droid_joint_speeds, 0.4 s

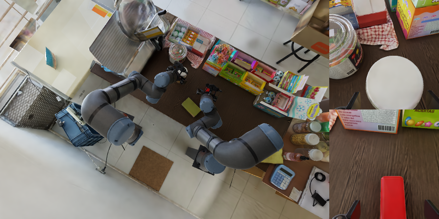R joints -37 -99 -146 -5 64 50, 444 -160 38, 53 -2 -85, -3 -100 0, 86. L joints -104 -93 -136 -6 86 6, 460 64 137, 54 -21 -82, -37 -93 0, 88. Camera 12 -10 1330, 15 6 -99, 39 -92 0

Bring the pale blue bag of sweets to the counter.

[-0.13, 1.16, 0.01, -1.24, 0.14, -0.03, 0.00, 0.47, 0.92, 0.06, -1.17, -0.13, 0.28, 0.00]
